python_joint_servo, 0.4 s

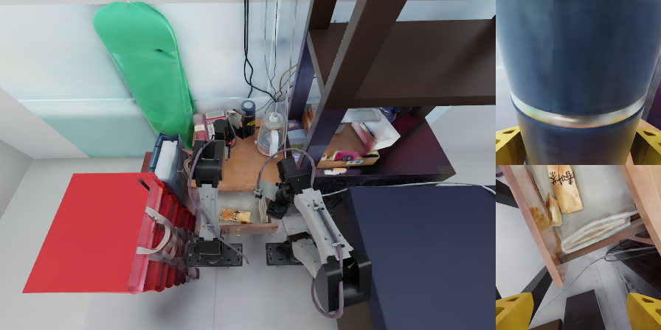R joints 12 60 43 -64 -14 -56, 166 -74 465, 11 27 -96, 94 -35 0, 63. L joints -3 134 73 56 37 1, 575 21 465, 77 -64 -8, -64 -77 2, 66. Camera -95 24 1236, 48 0 -88, -1 -100 0
right.servo_j([0.208, 1.041, 0.758, -1.125, -0.240, -0.982])
right.gripper.move(0.063)
left.servo_j([-0.053, 2.338, 1.276, 0.975, 0.640, 0.023])
left.gripper.move(0.066)

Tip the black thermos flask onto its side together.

right.servo_j([0.122, 0.932, 0.664, -0.930, -0.577, -0.966])
right.gripper.move(0.074)
left.servo_j([-0.050, 2.233, 1.250, 0.903, 0.644, 0.024])
left.gripper.move(0.063)
